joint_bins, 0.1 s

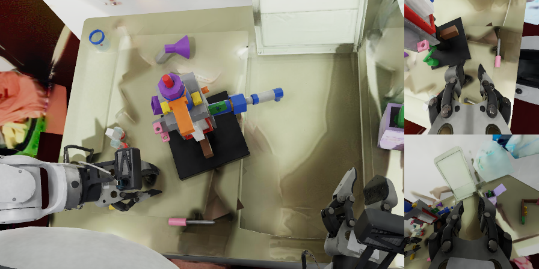R joints -93 -15 17 -136 6 40 -86, 261 -270 225, 99 -11 -7, -13 -92 -36, 32. L joints 1 -40 52 -115 45 13 3, 270 92 70, 26 -68 -69, -97 -18 -18, 26. Camera 105 -205 847, 31 25 -92, 11 -97 -23

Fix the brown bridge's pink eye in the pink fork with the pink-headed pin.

117 132 142 129 135 122 128 68 126 126 128 126 125 126 122 53
